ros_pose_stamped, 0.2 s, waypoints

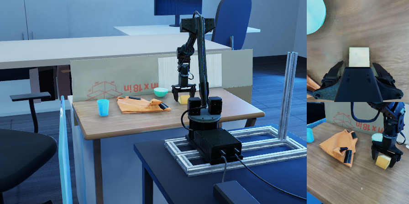R 348 -77 20, -1 0 -100, -11 -99 0, 56. Camera -905 444 458, 90 -29 -32, -30 -95 0
pose: {position: {x: 0.3476, y: -0.0774, z: 0.0197}, orientation: {x: 0.999, y: -0.053, z: -0.007, w: 0.002}}
gripper: {position: 0.0555}

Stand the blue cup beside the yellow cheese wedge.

pose: {position: {x: 0.3425, y: -0.0571, z: 0.0761}, orientation: {x: 0.999, y: -0.054, z: 0.000, w: 0.002}}
gripper: {position: 0.0558}
